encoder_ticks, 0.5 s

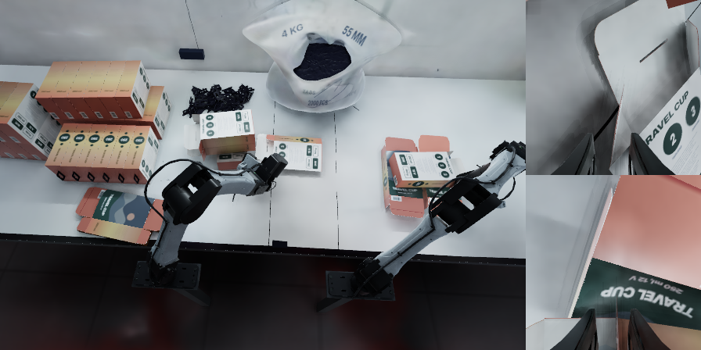R joints -51 138 131 -80 -8 111, 321 -661 84, 13 6 -99, -32 95 2, 22. L joints -47 122 73 1 -29 -99, 412 -5 32, 75 -9 -66, 58 -40 71, 24. Camera -171 -16 987, 49 3 -87, 5 -100 -1
1472,3620,3533,1133,1960,3315,22,1518,3438,2874,2060,1721,917,24

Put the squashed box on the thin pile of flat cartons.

1472,3620,3535,1132,1960,3315,22,1529,3445,2875,2064,1718,929,13
